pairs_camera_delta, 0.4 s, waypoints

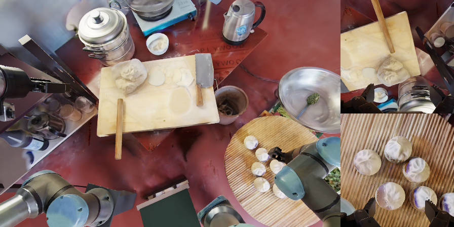R 457 210 744, 11 37 92, -76 -57 31, 80. L -353 -87 557, 19 -11 98, -97 -17 17, 87. Camera 852, -12 -37 -92

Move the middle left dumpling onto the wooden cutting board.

R: position x=-60 y=+24 z=+18 rotation rx=+1.6 ry=-4.2 rz=-8.1 grip=-1
